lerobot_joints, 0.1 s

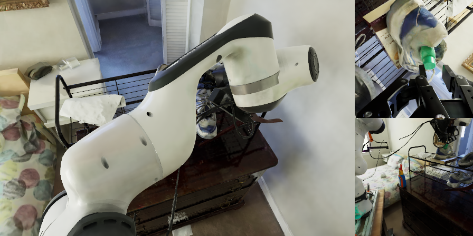R joints -117 -40 81 -103 88 84 -41, 657 37 487, 37 66 -65, -16 73 66, 29. Camera 145 3 997, 58 10 -81, 19 -98 1
{"j1.pos": -117.2, "j2.pos": -40.3, "j3.pos": 80.8, "j4.pos": -102.6, "j5.pos": 88.2, "j6.pos": 83.6, "j7.pos": -41.5, "grip.pos": 33}

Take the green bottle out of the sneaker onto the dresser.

{"j1.pos": -116.8, "j2.pos": -41.6, "j3.pos": 81.9, "j4.pos": -102.9, "j5.pos": 89.3, "j6.pos": 84.9, "j7.pos": -41.4, "grip.pos": 50}
